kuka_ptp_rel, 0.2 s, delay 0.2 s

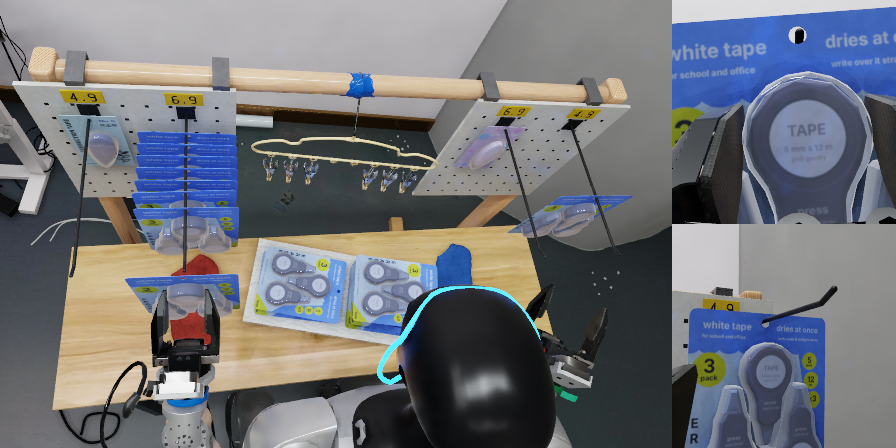R joints 29 -5 -16 -24 20 -47 -1, 165 -291 320, 74 -34 58, -42 -91 0, 80. L joints 39 21 17 -31 -42 -47 -17, 163 259 333, 84 4 55, 3 -100 2, 46. Camera -5 194 939, 41 -19 -89, -4 -98 19

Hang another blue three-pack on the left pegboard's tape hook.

L: PTP_REL {A1 -0.91, A2 0.26, A3 0.06, A4 0.19, A5 0.38, A6 0.65, A7 0.59}
L: GRIP(27.5)
